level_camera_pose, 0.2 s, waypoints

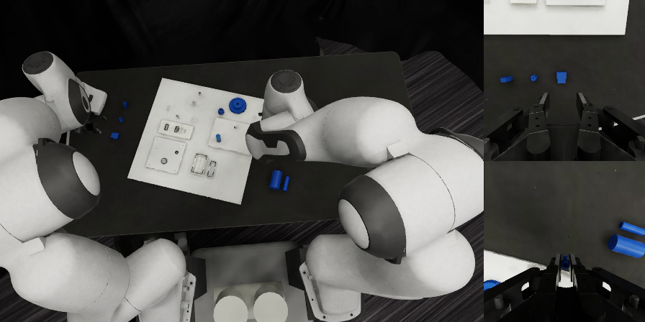R 90 1003 391, -1 100 -2, 6 -2 -100, 11. L -456 978 431, 0 100 -1, -23 -1 -97, 38. Camera 1091, -1 95 30, 100 1 0
R522751348499600498506498400011 L386745358500600499477499403038

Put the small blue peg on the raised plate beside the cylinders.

R533751341500600499508499400000
